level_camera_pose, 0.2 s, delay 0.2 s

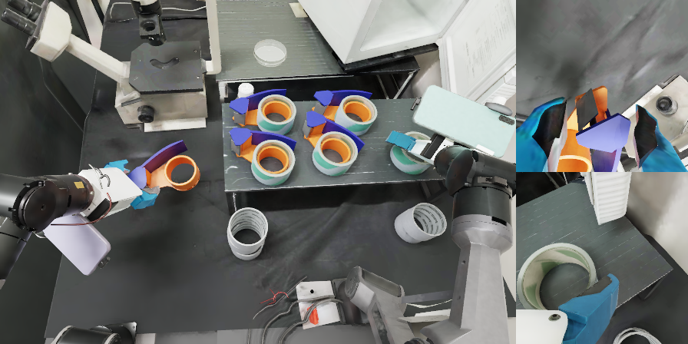R 404 527 349, 35 71 61, 87 0 -49, 113. L -221 573 269, 5 86 50, -75 -30 58, 55. Camera 714, 6 88 47, 100 -7 0
R601632337535571561587500451113 L445643317505586550425470558055

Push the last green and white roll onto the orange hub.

R601632337535571561587500450073 L445643317505586550425470558024
